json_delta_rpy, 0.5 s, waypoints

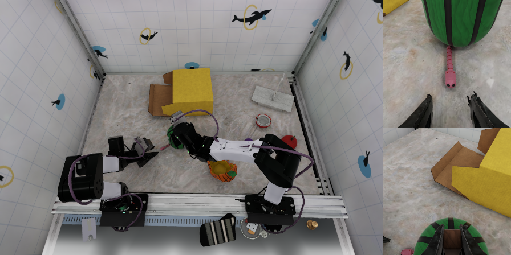R 296 89 158, 76 47 -45, 53 -85 1, 15. L 234 202 34, 47 -72 -51, -83 -55 1, 34. Camera -165 -14 946, 50 4 -87, 2 -100 -3

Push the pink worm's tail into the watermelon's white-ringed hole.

{"right": {"position": {"x": -0.3, "y": -0.2, "z": 0.0}, "rotation": {"roll": 0.6, "pitch": -0.2, "yaw": -0.5}, "grip": 0.00}, "left": {"position": {"x": 23.3, "y": -18.3, "z": -8.6}, "rotation": {"roll": 0.0, "pitch": -2.1, "yaw": 2.8}, "grip": 0.38}}
